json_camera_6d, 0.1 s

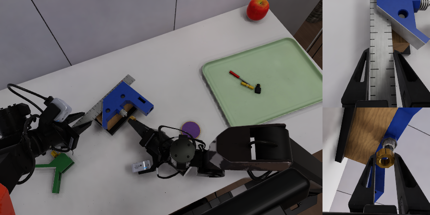R -78 41 659, -76 -57 32, -29 -15 -94, 22. L -212 33 646, 53 -33 78, 76 60 -26, 30. Camera 687, 0 -41 -91
{"right": {"position": [-0.078, 0.041, 0.659], "rotation": [-0.586, 0.809, 0.049, -0.290, -0.153, -0.945], "gripper": 0.022}, "left": {"position": [-0.212, 0.033, 0.646], "rotation": [0.382, -0.729, -0.568, 0.758, 0.598, -0.259], "gripper": 0.030}}

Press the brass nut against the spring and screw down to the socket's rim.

{"right": {"position": [-0.079, 0.039, 0.657], "rotation": [-0.590, 0.806, 0.048, -0.284, -0.151, -0.947], "gripper": 0.007}, "left": {"position": [-0.212, 0.033, 0.646], "rotation": [0.381, -0.730, -0.568, 0.758, 0.598, -0.260], "gripper": 0.014}}
